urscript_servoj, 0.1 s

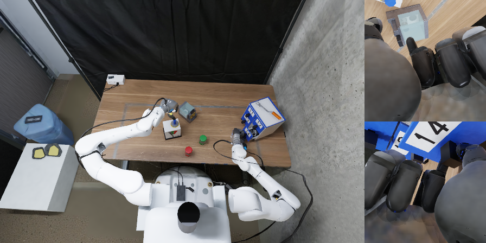R joints -73 -64 -18 -122 -110 6 42, 492 -405 55, 38 -86 -34, -92 -40 0, 15, tips -53 -152 225, -51 -174 223, -27 -140 130, -8 -146 122, 9 -152 116. L joints -25 67 90 -137 9 41 -28, 531 98 251, -1 0 -100, 100 -8 -1, 42, tips -63 146 219, -63 199 219, -28 152 127, -8 157 118, 9 162 111. Camera -86 39 1314, 47 1 -88, 3 -100 1
servoj([-1.2668, -1.1152, -0.3129, -2.1268, -1.9124, 0.1006, 0.7254]) # right
rq_move(216) # right
set_thumb([-0.053, -0.152, 0.225]) # right
set_index([-0.051, -0.174, 0.223]) # right
set_middle([-0.027, -0.140, 0.130]) # right
set_ring([-0.008, -0.146, 0.122]) # right
set_little([0.009, -0.152, 0.116]) # right
servoj([-0.4412, 1.1709, 1.5686, -2.3830, 0.1486, 0.7088, -0.4924]) # left
rq_move(143) # left
set_thumb([-0.063, 0.146, 0.219]) # left
set_index([-0.063, 0.199, 0.219]) # left
set_middle([-0.028, 0.152, 0.127]) # left
set_ring([-0.008, 0.157, 0.118]) # left
set_little([0.009, 0.162, 0.111]) # left

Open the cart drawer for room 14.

servoj([-1.2564, -1.0760, -0.3563, -2.1817, -1.9561, 0.1134, 0.7998]) # right
rq_move(255) # right
rq_move(139) # left
